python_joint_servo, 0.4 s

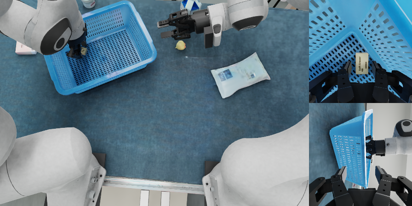R joints -24 39 27 -120 66 111 74, 484 4 107, -18 96 -21, -4 21 98, 56. L joints 20 15 -9 -150 36 169 -148, 433 306 25, 8 9 -99, 98 -17 6, 41. Camera 1 2 804, 30 2 -95, 7 -100 0
right.servo_j([-0.412, 0.685, 0.474, -2.099, 1.156, 1.932, 1.286])
right.gripper.move(0.056)
left.servo_j([0.353, 0.267, -0.159, -2.621, 0.623, 2.946, -2.587])
left.gripper.move(0.041)

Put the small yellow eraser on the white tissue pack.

right.servo_j([-0.412, 0.686, 0.474, -2.098, 1.156, 1.932, 1.286])
left.servo_j([0.353, 0.263, -0.159, -2.621, 0.623, 2.946, -2.586])
left.gripper.move(0.037)
